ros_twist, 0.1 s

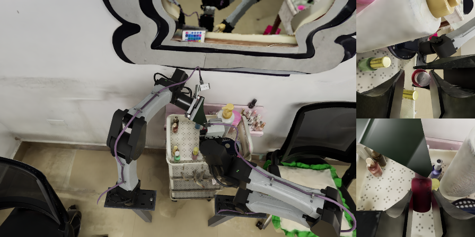R 227 -63 298, 95 14 -27, 16 -99 3, 25. L 268 -57 318, -27 -91 -32, -63 -8 77, 34. Camera -158 41 1016, 53 1 -85, 6 -100 2

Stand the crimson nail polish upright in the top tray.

right_twist: {linear: {x: 0.000, y: 0.000, z: 0.000}, angular: {x: 0.00, y: 0.00, z: 0.00}}
right_gripper: {position: 0.014}
left_twist: {linear: {x: 0.000, y: 0.002, z: 0.014}, angular: {x: 0.00, y: -0.07, z: -0.02}}
left_gripper: {position: 0.034}
